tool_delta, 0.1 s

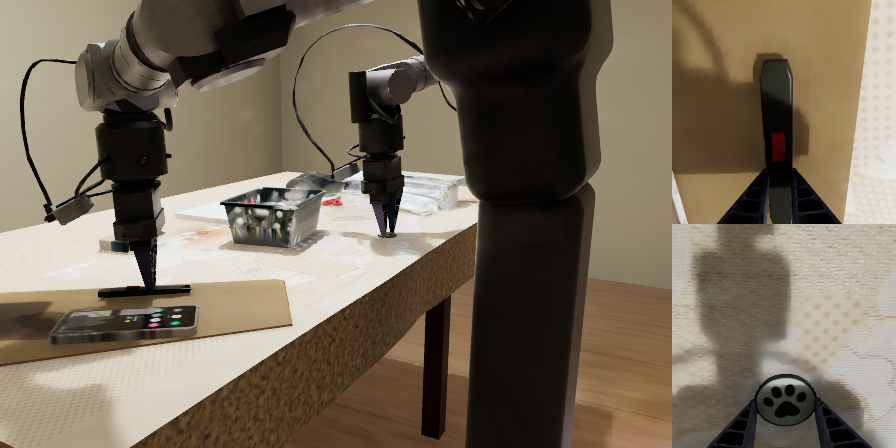R 104 281 1172, 1 100 1, 48 -1 87, 38. L -267 274 807, 0 100 0, -16 0 99, 16. Camera 294, 0 22 97, 100 0 0

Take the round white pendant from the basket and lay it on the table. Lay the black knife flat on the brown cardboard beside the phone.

R502499498500501500489 L500500500500500500484
